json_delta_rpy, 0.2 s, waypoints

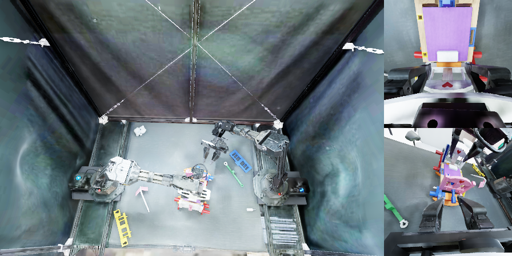R 106 -97 126, -81 34 -48, 15 91 38, 31. L -84 -17 135, 0 1 -100, -18 -98 0, 61. Camera -262 9 1215, 47 -1 -88, 2 -100 2

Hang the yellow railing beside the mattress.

{"right": {"position": {"x": -0.1, "y": 0.2, "z": 0.1}, "rotation": {"roll": 0.0, "pitch": 0.0, "yaw": -0.2}, "grip": 0.53}, "left": {"position": {"x": -1.8, "y": 2.7, "z": 11.5}, "rotation": {"roll": 0.0, "pitch": 0.0, "yaw": -3.6}, "grip": 0.42}}
